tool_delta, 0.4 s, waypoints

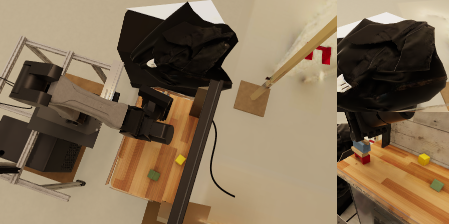R -24 871 252, 39 43 82, 90 2 -44, 44. Camera 962, 0 97 23, 100 0 0

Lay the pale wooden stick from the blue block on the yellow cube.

R500501500500500500456
